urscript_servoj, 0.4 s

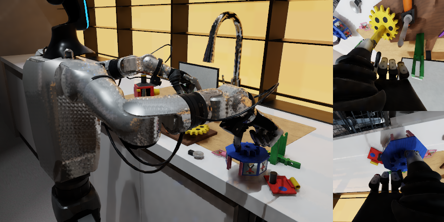R joints -1 -76 -3 6 -11 2 36, 300 -339 82, 4 25 -97, -96 26 2, 45, tips -9 -67 143, -8 -126 145, 3 -82 91, 19 -84 92, 32 -91 85. L joints -72 27 -57 0 5 45 -28, 364 -78 125, -12 -58 -81, 96 -28 6, 27, tips -3 82 138, -2 123 140, 6 89 85, 19 95 84, 32 100 78. Camera -221 -670 378, 60 73 -33, 77 -64 0
servoj([-0.0258, -1.3350, -0.0543, 0.0983, -0.1846, 0.0404, 0.6335]) # right
rq_move(113) # right
set_thumb([-0.009, -0.067, 0.143]) # right
set_index([-0.008, -0.126, 0.145]) # right
set_middle([0.003, -0.082, 0.091]) # right
set_ring([0.019, -0.084, 0.092]) # right
set_little([0.032, -0.091, 0.085]) # right
servoj([-1.2653, 0.4697, -1.0006, -0.0024, 0.0858, 0.7783, -0.4887]) # left
rq_move(172) # left
set_thumb([-0.003, 0.082, 0.138]) # left
set_index([-0.002, 0.123, 0.140]) # left
set_middle([0.006, 0.089, 0.085]) # left
set_ring([0.019, 0.095, 0.084]) # left
set_little([0.032, 0.100, 0.078]) # left

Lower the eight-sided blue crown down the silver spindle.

servoj([-0.0285, -1.3432, -0.0611, 0.0939, -0.1851, 0.0391, 0.6247]) # right
rq_move(255) # right
rq_move(160) # left
set_thumb([-0.002, 0.083, 0.138]) # left
